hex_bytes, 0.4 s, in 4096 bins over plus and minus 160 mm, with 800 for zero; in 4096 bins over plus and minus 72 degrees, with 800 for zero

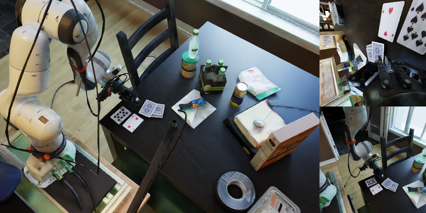R -108 1137 758, 74 59 -34, -53 81 25, 16. Camera 1171, 0 84 54, 100 0 0

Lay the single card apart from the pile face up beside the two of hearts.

80281881A800800800D2A
